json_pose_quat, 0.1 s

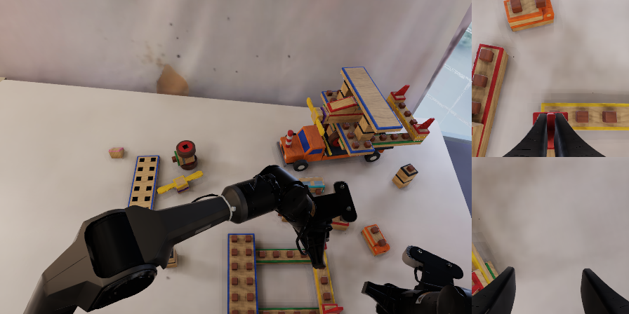R 167 -309 108, 22 -1 -98, -34 -94 -6, 48. L 293 -179 109, 8 -48 -87, -99 -16 0, 5. Camera 2 -36 733, 60 8 -79, 13 -99 0
{"right": {"position": [0.167, -0.309, 0.108], "rotation": [0.014, -0.978, 0.175, -0.109], "gripper": 0.048}, "left": {"position": [0.293, -0.179, 0.109], "rotation": [0.163, 0.737, -0.627, 0.192], "gripper": 0.005}}

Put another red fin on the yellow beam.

{"right": {"rotation": [0.014, -0.979, 0.174, -0.109], "gripper": 0.049}, "left": {"position": [0.292, -0.185, 0.096], "rotation": [0.165, 0.733, -0.631, 0.194], "gripper": 0.000}}
